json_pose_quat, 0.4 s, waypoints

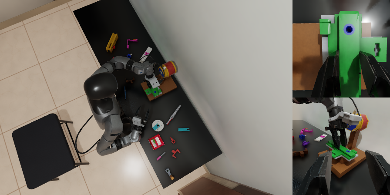R 181 -95 156, 69 72 5, 70 -69 18, 46. L 303 27 84, 0 -46 -89, -100 -2 1, 27. Camera 87 -322 1257, 12 25 -96, 90 -44 0
{"right": {"position": [0.181, -0.095, 0.156], "rotation": [0.225, -0.605, -0.326, -0.690], "gripper": 0.046}, "left": {"position": [0.303, 0.027, 0.084], "rotation": [0.169, 0.693, -0.681, 0.167], "gripper": 0.027}}

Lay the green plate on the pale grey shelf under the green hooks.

{"right": {"rotation": [0.225, -0.605, -0.325, -0.691], "gripper": 0.047}, "left": {"position": [0.308, 0.028, 0.084], "rotation": [0.168, 0.693, -0.680, 0.167], "gripper": 0.000}}
